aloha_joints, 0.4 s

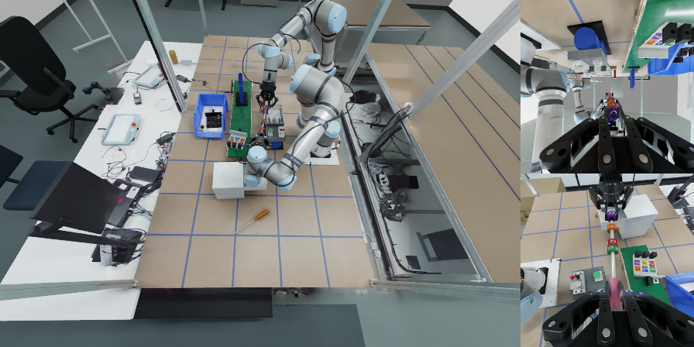R joints 132 -67 85 -133 -72 -36, 397 284 265, 7 49 -87, 99 -14 0, 20. L joints -38 -119 -86 -147 60 -4, 423 475 272, -13 -98 -12, 99 -14 0, 24. Camera 461 1142 1032, -4 -49 -87, -100 0 5
[-0.666, -2.071, -1.500, -2.574, 1.046, -0.077, 0.27, 2.307, -1.164, 1.489, -2.313, -1.255, -0.621, 0.23]

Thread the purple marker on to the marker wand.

[-0.674, -2.059, -1.523, -2.561, 1.039, -0.078, 0.00, 2.307, -1.164, 1.489, -2.313, -1.255, -0.621, 0.00]
